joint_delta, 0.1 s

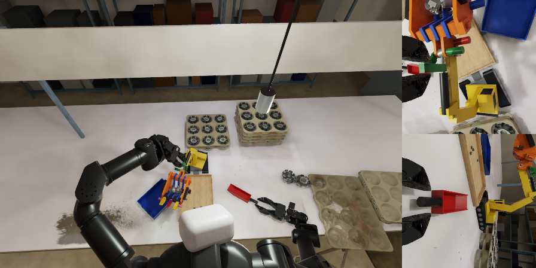R joints 4 -44 6 -55 -39 -33 72, 387 -364 30, 55 79 -25, 82 -57 0, 38. L joints -125 40 -120 -94 -139 -13 59, 524 91 313, 10 -35 -93, 86 -44 26, 17. Camera -57 16 1258, 64 -3 -77, -5 -100 0

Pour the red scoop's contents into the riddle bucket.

R500500500500500500500501 L514505495554470572531483
